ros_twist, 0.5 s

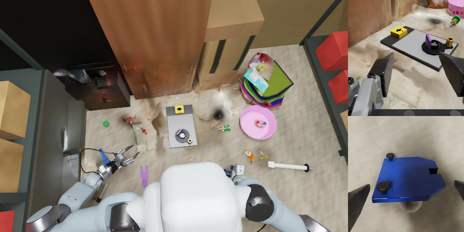R 113 -318 58, 21 -6 -98, -26 -96 0, 97. L 315 263 231, 59 -76 -29, -79 -61 0, 55. Camera 51 38 1493, 34 -2 -94, -11 -99 -1

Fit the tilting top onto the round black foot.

right_twist: {linear: {x: 0.006, y: -0.001, z: -0.028}, angular: {x: 0.00, y: 0.00, z: 0.00}}
right_gripper: {position: 0.096}
left_twist: {linear: {x: 0.000, y: 0.000, z: 0.000}, angular: {x: 0.00, y: 0.00, z: 0.00}}
left_gripper: {position: 0.055}
